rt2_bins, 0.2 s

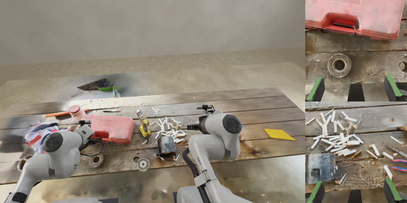R 345 -364 389, 48 0 -88, -2 -100 -1, 85. L 336 282 333, 42 2 -91, 2 -100 -1, 86. Camera -40 -69 1083, 67 -5 -74, -8 -100 -1

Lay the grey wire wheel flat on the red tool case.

0 128 128 128 128 128 128 2 125 112 116 129 133 128 0
